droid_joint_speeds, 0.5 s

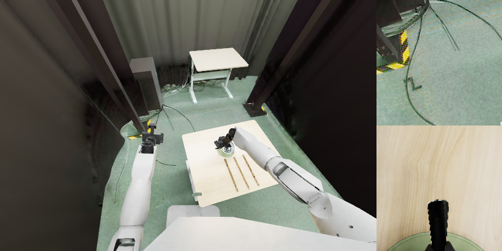R joints -33 -26 52 47 25 18 65, 572 -198 93, -15 36 -92, 92 40 1, 8. L joints -7 8 1 -98 -1 39 0, 590 295 274, 79 10 -61, 0 -99 -15, 90. Torso joints -135. Base. Camera 159 59 999, 57 0 -82, 0 -100 1

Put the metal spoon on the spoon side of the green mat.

[0.11, -0.09, 0.08, 0.58, 0.30, -0.94, 0.02, 1.00, 0.00, 0.00, 0.00, 0.00, 0.00, 0.00, 0.00, 0.01, 0.000, 0.000, -0.001, 0.000]
